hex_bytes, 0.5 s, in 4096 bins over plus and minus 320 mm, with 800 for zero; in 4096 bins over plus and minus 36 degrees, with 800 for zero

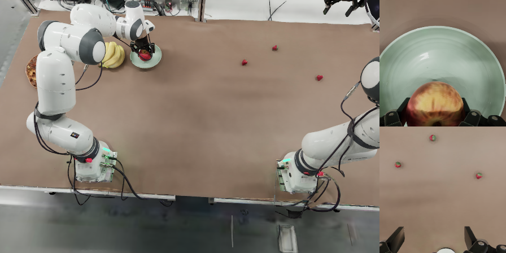R 606 642 754, -3 99 -11, 100 2 -9, 84. L -268 1083 908, -2 100 -2, 100 2 -6, 70. Camera 1120, 1 93 37, 100 -1 0

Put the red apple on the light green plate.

8008008008008008000007FE8017FC7FE7F4802000
